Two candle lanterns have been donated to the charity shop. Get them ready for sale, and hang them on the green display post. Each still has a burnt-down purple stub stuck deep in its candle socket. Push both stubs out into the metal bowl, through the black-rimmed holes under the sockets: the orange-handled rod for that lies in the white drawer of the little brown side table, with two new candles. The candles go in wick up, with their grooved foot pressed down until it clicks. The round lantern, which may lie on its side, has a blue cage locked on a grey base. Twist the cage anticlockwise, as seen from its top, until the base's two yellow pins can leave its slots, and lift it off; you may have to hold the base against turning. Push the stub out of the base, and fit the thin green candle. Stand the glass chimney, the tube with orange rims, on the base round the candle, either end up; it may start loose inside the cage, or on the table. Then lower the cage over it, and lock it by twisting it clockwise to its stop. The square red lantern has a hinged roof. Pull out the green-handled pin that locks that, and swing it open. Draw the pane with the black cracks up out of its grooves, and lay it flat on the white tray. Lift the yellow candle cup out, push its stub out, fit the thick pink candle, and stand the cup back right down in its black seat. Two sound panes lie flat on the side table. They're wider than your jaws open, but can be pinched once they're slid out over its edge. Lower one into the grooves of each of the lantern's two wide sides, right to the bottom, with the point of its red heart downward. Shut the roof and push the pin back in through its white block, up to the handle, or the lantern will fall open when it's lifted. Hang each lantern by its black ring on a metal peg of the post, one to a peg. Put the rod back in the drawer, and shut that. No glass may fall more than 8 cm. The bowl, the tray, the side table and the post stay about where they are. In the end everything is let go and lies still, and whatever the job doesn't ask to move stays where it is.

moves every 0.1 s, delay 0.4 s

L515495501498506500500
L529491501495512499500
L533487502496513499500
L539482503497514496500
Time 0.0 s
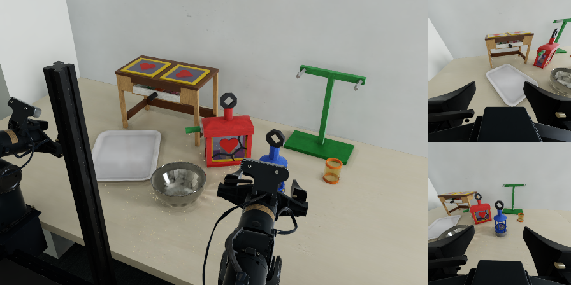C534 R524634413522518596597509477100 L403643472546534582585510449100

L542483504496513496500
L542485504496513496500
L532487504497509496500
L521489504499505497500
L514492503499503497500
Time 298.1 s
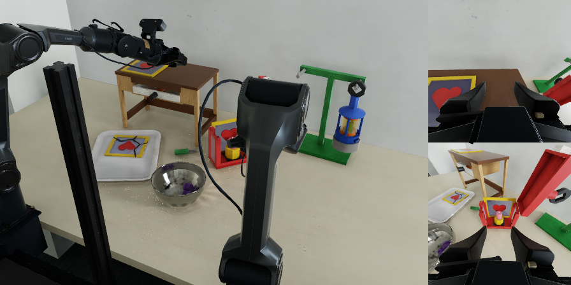C534 R519651477470553579594500535049 L470622540555549568582485445059

L475500523495493502500
L474503525494492502500
L472505528494492503500
L476503523495493503500
L480504519495494502500
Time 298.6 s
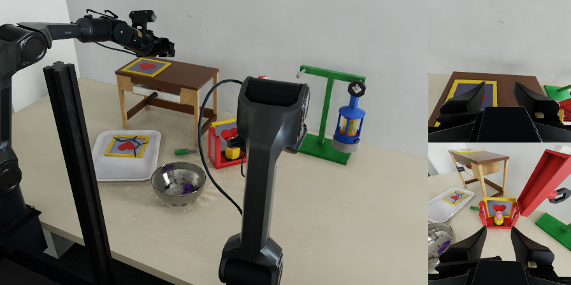C534 R519651477470553579594500535049 L461621550546554570588484455059

L483504516496495501500
L485504515496496501500
L486504513497496501500
L488502510497497501500
L491501508498497500500
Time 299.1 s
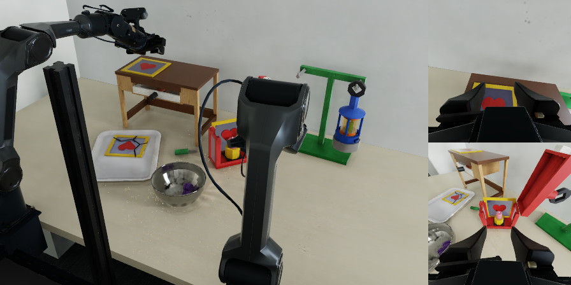C534 R519651477470553579594500535049 L452624560538560571592484465059

L492500507
L493500506498498500500
L492499507
L492499506498498501500
L494499504
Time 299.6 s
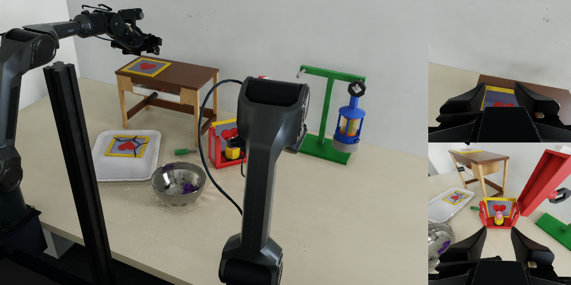C534 R519651477470553579594500535049 L447626564534563570594484469059

L497498502
L497498501
L498497501
L498496500
L497497500
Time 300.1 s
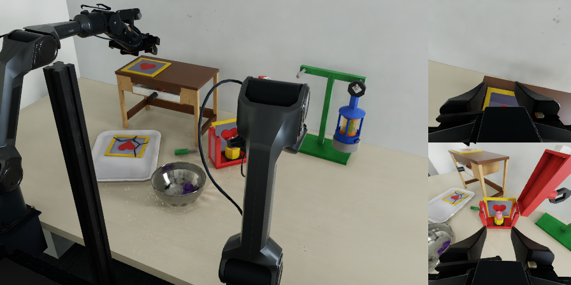C534 R519651477470553579594500535049 L445627567532564570594483472059

L498497500
L498498500
L499498500
hold
hold
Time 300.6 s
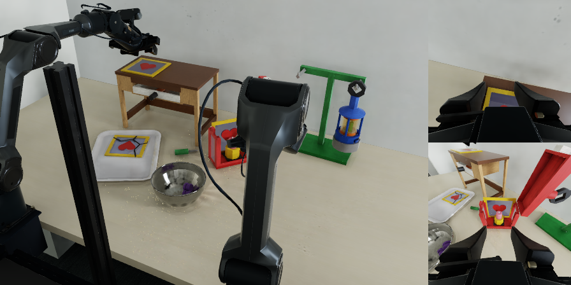C534 R519651477470553579594500535049 L445627567532564569594483472059

hold
L500503500
L499507501
L499511501
L499514501
L499514501
L500515501
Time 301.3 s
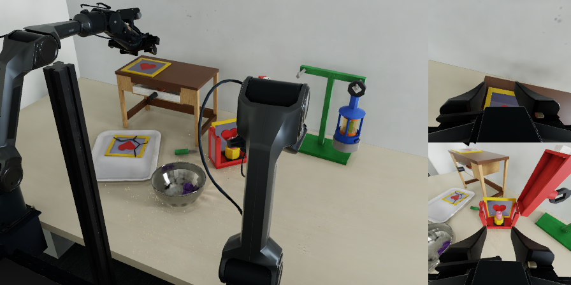C534 R519651477470553579594500535049 L445627567532565569595484472059

L500511501
L501507501
L501505501
L501505500
L501506500
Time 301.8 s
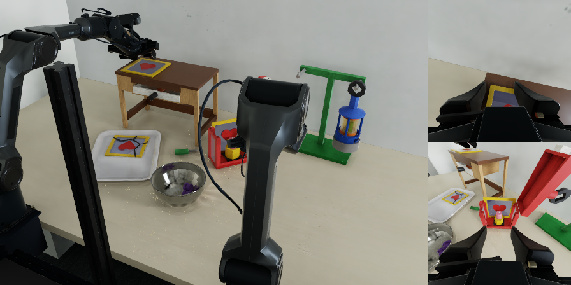C534 R519651477470553579594500535049 L444631567531565569595484472059

L501506500
L506505500
L511505499499502500500
L515504498499503500500
L518505497499504500500
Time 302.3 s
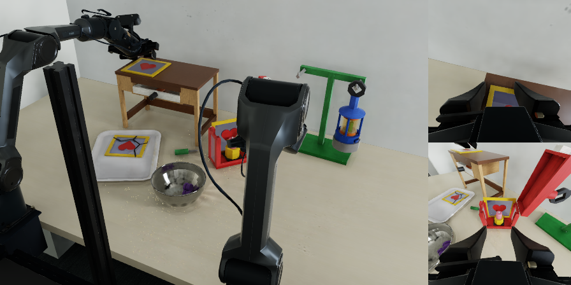C534 R519651477470553579594500535049 L444631567532564570595484472059

L521505496498505500500
L522505495498505500500
L522505494498505500500
L522505493497506500500
L523505492497506501500
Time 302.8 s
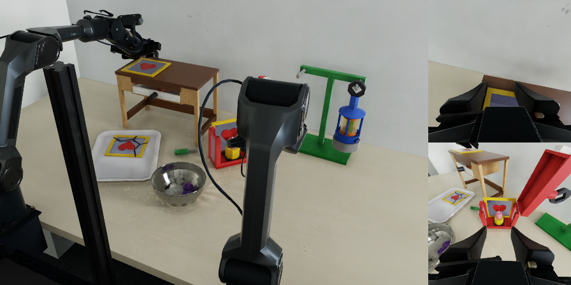C534 R519651477470553579594500535049 L446631568533563570594484470059

L523506492497506501500
L523507491497506501500
L523507491497506500500
L522506491497506500500
L521506490497506500500
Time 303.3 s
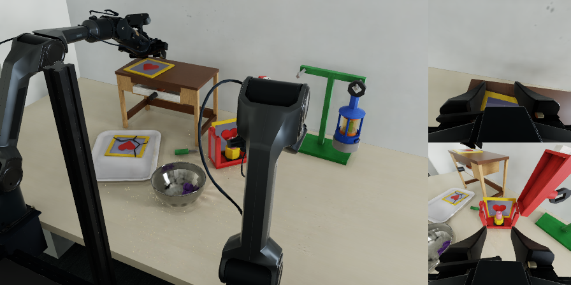C534 R519651477470553579594500535049 L454631568538562569592484464059

L521505490497507501500
L521505489497507501500
L521505489497507501500
L521505488498506500500
L516505490498504500500
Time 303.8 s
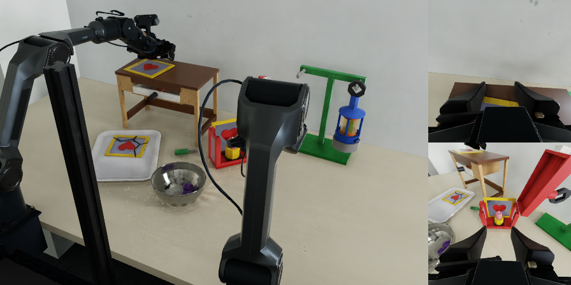C534 R519651477470553579594500535049 L460631566542563566590484459059

L515505490498504500500
L514505491498504500500
L515505491498505500500
L515505491497505500500
L515504490497505501500
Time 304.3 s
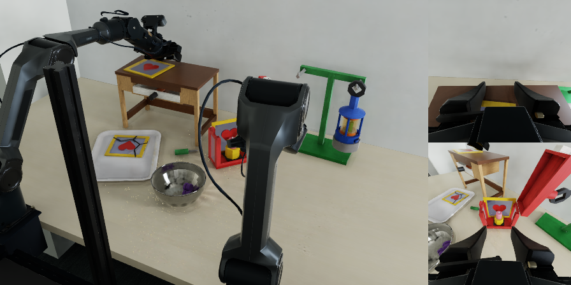C534 R519651477470553579594500535049 L465631564546563563587484453059

L515505489497504501500
L513505490498504501500
L510505491498503500500
L507505493498502500500
L506505494497502500500
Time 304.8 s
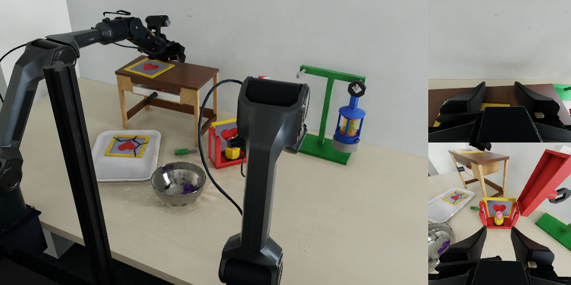C534 R519651477470553579594500535049 L469631563548563561585484450059

L506505494
L505505495
L504505495
L504504496
L503504497
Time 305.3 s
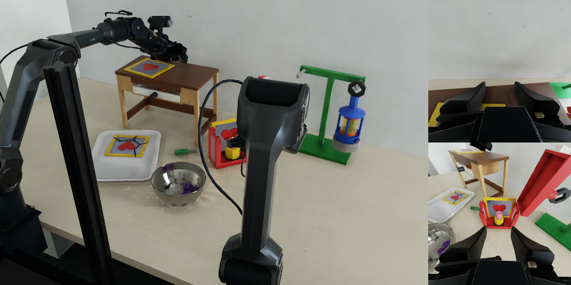C534 R519651477470553579594500535049 L470631562549563560584484448059

L502504497
L500504499
L500504499
L500504499
L500503499
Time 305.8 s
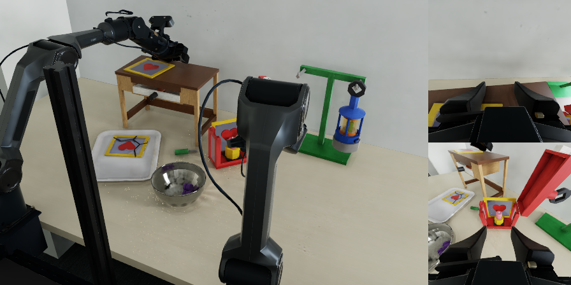C534 R519651477470553579594500535049 L472631561550563559583483447059

L500503499
L500503499
L500503499
L500503499
L500503499
L500503499
L500502499
L500502499
L500503499
L500502499
L500502500
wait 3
L500489500
L499477500
L497476501501499500500
L493475503502498499500
L481476509505495499500
L469476512506494498500
L457477515506492498500
L448477519507490498500
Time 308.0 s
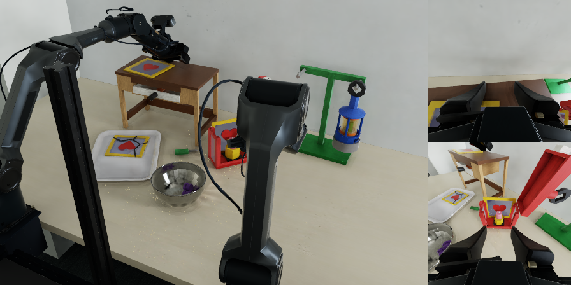C534 R519651477470553579594500535049 L472631559550567555583482447059

L456477520507491498500
L455478519507491498500
L454479518507491498500
L459480517507492498500
L470485515507494498500
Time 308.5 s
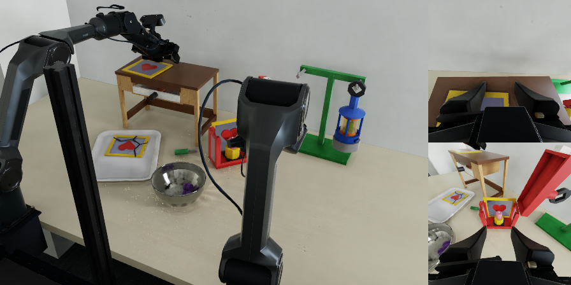C534 R519651477470553579594500535049 L462631559546569556586482452059

L482490512507497498500
L489495510507498499500
L490499509506498499500
L491503508504498499500
L491507507503498500500
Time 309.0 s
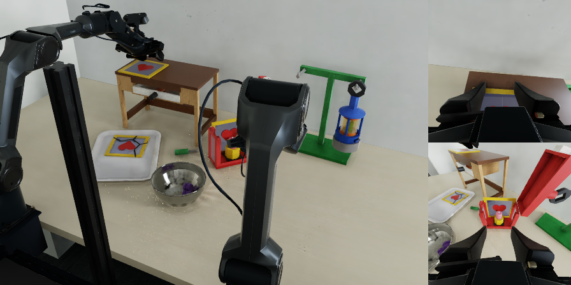C534 R519651477470553579594500535049 L451630562542568560589482459058

L491507506
L491506505
L491506504
L491506504
L490506504
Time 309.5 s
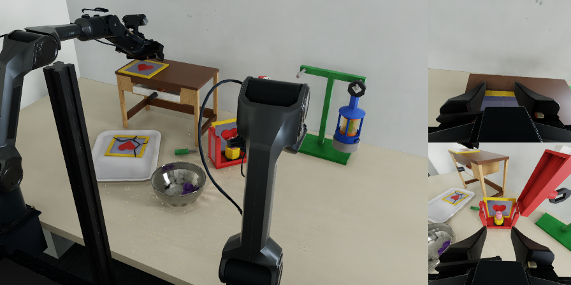C534 R519651477470553579594500535049 L451630563543564564589483457058

L491506504
L495505501
L500505499
L505505497499501500500
L511505496498504501500
L515504494498506501500
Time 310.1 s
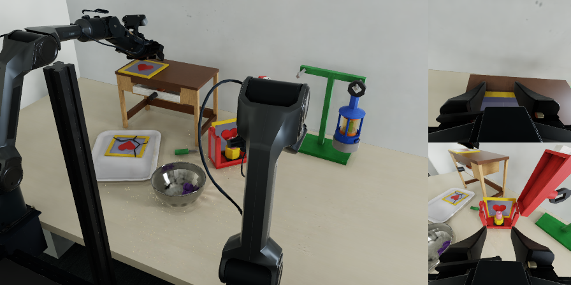C534 R519651477470553579594500535049 L451631564543562565589483457058

L518503494499506500500
L520503492499507500500
L523503491498508500500
L526502489498508499500
L528502487498509499500
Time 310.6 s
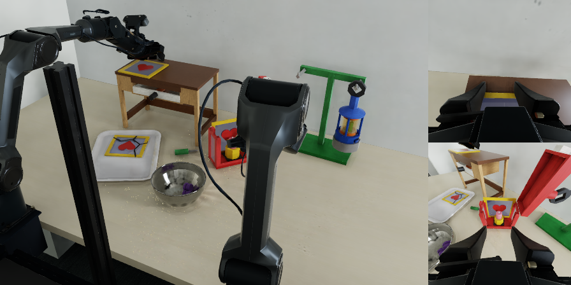C534 R519651477470553579594500535049 L452631564544562565588485455058

L528501486498509499500
L528501485498509500500
L528501484498509500500
L528501484498509500500
L528501483498509499500
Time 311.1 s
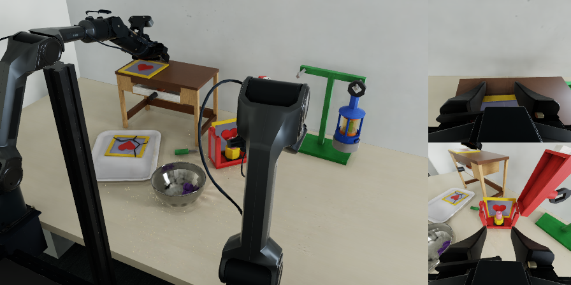C534 R519651477470553579594500535049 L456631563548562562585485449059

L528501483498509499500
L528501482498509500500
L527501482498510500500
L527501481498510500500
L526501481499510500500
